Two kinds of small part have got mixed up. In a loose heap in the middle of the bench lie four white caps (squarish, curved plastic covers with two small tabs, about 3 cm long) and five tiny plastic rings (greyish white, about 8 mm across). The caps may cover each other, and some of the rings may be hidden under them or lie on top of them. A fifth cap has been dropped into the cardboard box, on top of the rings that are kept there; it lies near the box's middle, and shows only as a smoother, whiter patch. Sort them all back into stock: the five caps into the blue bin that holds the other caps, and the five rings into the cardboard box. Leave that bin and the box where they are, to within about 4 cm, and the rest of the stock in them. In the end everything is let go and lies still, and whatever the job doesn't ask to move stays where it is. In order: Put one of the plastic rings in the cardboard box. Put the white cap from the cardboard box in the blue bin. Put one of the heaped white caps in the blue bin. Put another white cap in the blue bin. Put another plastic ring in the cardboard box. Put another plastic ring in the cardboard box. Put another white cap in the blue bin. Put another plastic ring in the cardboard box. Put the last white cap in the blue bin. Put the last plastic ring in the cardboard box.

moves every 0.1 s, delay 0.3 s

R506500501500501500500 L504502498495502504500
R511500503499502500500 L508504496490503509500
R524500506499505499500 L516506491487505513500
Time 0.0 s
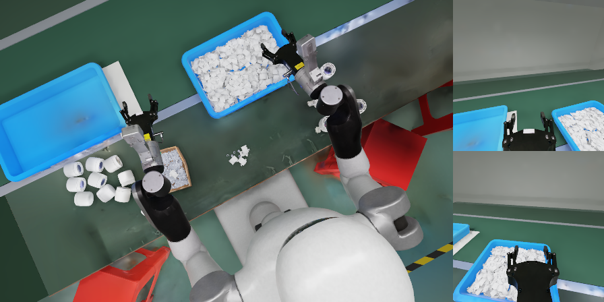C587 R536721348447526580583500556070e610746239 L434715301472524593596502529069e470743177

R535500509499507499500 L524509487485506514500
R543501510499508499500 L529513484484508515460
R547501511499509499500 L532514483483510515460
R548500511499509499500 L531516482481511517461
R547500511499510500500 L527518480478512520479e414410499
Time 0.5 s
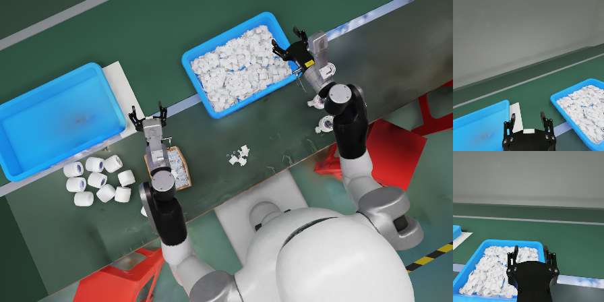C587 R549721351454528584588500548070e612746238 L444721296474540588595527516057e458735175

R547500511500510500500 L528522476475515523491e425398512
R547501511500510500500e515497495 L525525472472517525500e441391522
R547501512501510500500e517496496 L520523472473518524500e461393529
R548502512501509499500 L520519475474520523500e479398535
R541502510501508499500 L521518477475523521500e494404538
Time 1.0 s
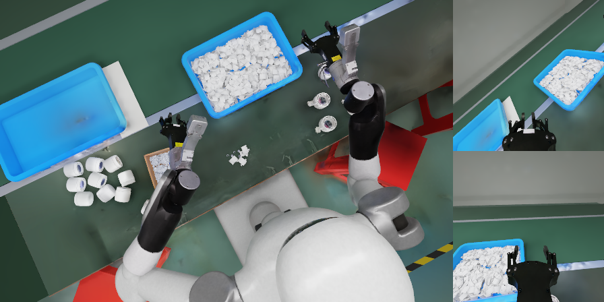C587 R573720357469529591595501532070e616746235 L462730288481561577585550481018e433706178

R535501508501508500500 L523518479476525520500e507412540
R524502505501506500500 L522516483478525517500e516428538
R515502503501504500500 L523515487481525513500
R507502502 L524518488482525510500
R503502501 L524520486482525509500
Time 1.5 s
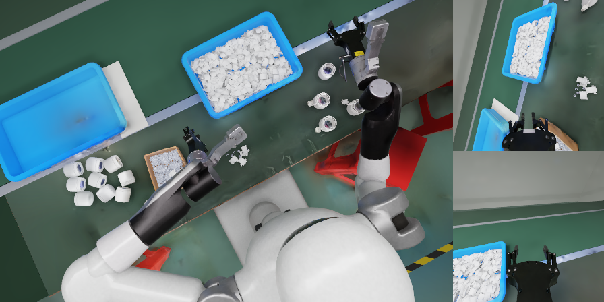C587 R592720361482526595598500518070e621745234 L476742276486584552550551430018e429667194

L523521487483524507500e537460532
L523523487484524505500e536472531
L521525487486524504500
Re506498500 L522527487486523503500
Re506498500 L520530488487521501500
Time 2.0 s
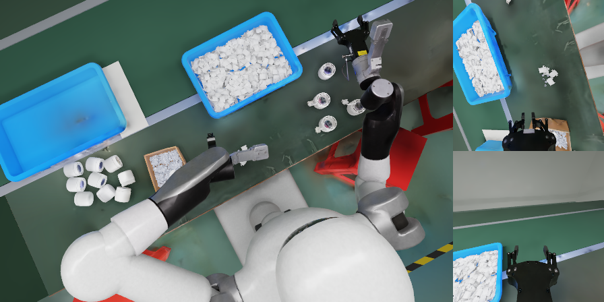C587 R594720362484526595599500517070e621745233 L490753268493596527505527404018e443648211

L519532489488520500500e513520524
L513530490489517500500e506525519
L512528493490515498500
L506519497494510498500
L501513498497505499500
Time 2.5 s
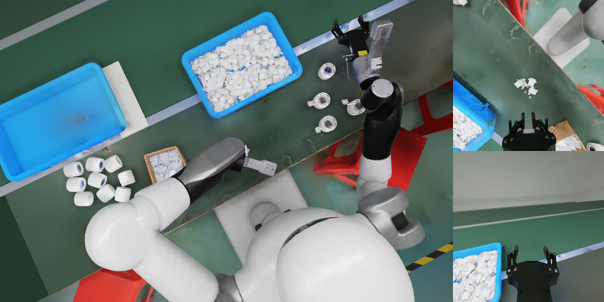C587 R594721362484526595599499516070e622744233 L500768262498600506467505406018e454649222

L500506499e495511501
L500503499e495509499
hold
hold
hold
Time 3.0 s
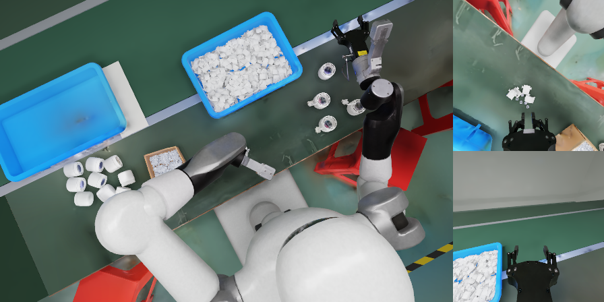C587 R594721362484526595599499517070e622744233 L502774261500600500458500409018e455655226

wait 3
L497503501
L495507502
L495515502
L497520501e494523502
L499522499e493527502
L501521498
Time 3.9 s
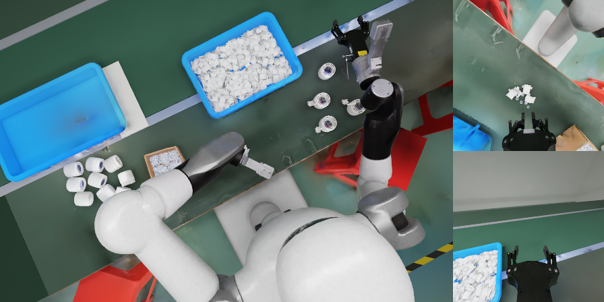C587 R594721362484526595599499517070e622744233 L500776262500600501458501409018e454658226

L501514498
L501509499
L500505500500500501487e496511498
L500503500500500501487e494511497
L501502497499499499493
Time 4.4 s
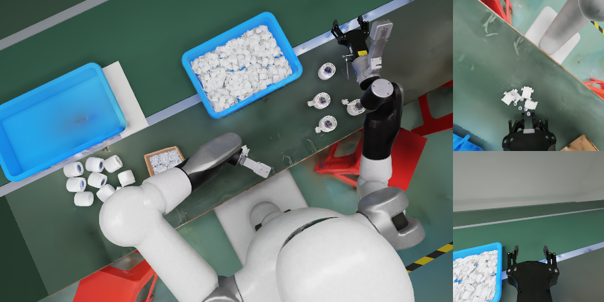C587 R594721362484526595599499517070e622744233 L500784262500600500458500409018e452666227

L501501498
hold
hold
hold
hold
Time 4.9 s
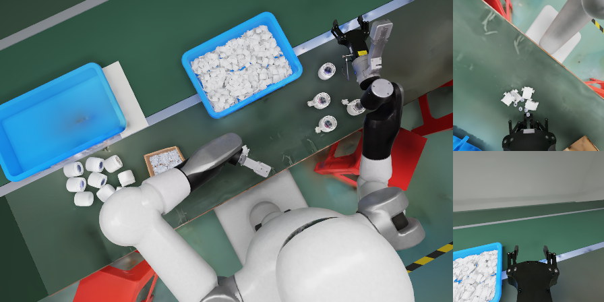C587 R594721362484526595599499517070e622744233 L500785263500600500459500409007e450668225

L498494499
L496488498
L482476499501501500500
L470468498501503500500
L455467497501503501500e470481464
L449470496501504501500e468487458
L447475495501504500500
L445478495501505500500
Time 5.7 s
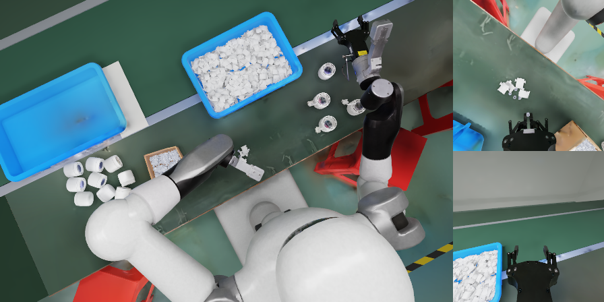C587 R594721362484526595599499517070e622744233 L489774260500600499454499411007e443661217

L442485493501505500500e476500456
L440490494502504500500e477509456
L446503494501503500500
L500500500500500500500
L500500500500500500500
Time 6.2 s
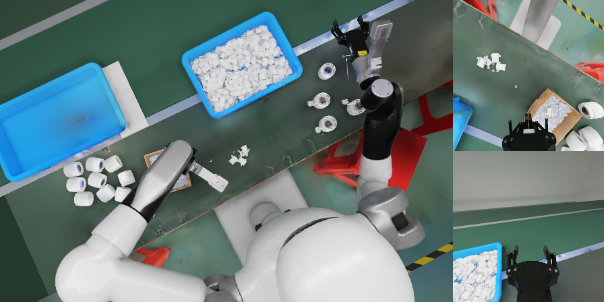C587 R594721362484526595599499517070e622744233 L461765256500600500444500417001e432658199

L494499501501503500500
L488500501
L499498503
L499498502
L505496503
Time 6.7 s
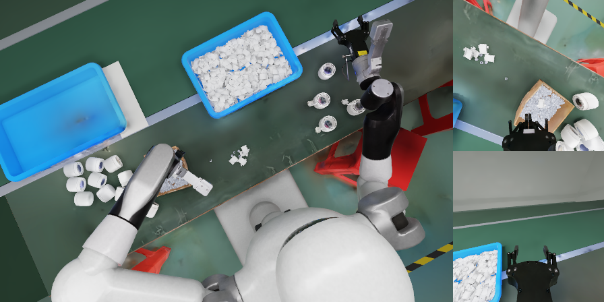C587 R594721362484526595599499517070e622744233 L455767255500600499443500418001e429660194

L511495503
L528497504500502500500
L541500504
L550507504500503500517e509510526
L552513504500503500517e512514530
L544519502500502499511
